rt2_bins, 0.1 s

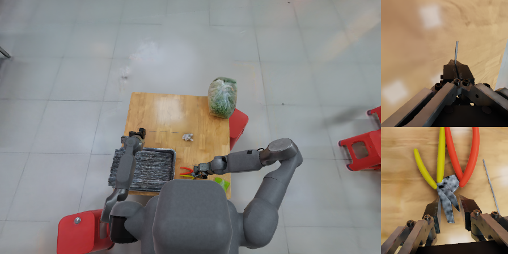R 276 -37 15, -4 38 -93, 99 12 1, 29. L 561 347 44, 63 0 -78, 78 -4 63, 2. Camera 43 10 1360, 39 1 -92, 6 -100 1

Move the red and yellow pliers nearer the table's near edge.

0 128 128 128 128 128 129 96 130 129 129 128 128 128 255
